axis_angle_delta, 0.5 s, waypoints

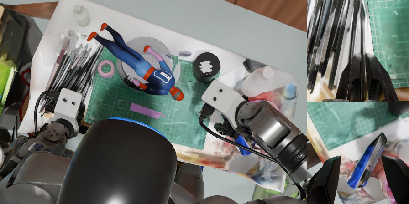R 216 -135 116, 7 26 -96, 95 -32 -2, 49. L 152 195 11, 64 -3 -77, -3 -100 1, 5. Camera 66 -20 942, 16 5 -99, 31 -95 0

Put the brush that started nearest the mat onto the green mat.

right position: 0.7 -0.8 0.2; rotation: -0.54 -0.31 -0.78 2.1; gripper: 5.0
left position: -0.6 -0.1 1.7; rotation: 0.72 0.21 -0.66 0.5; gripper: 0.0
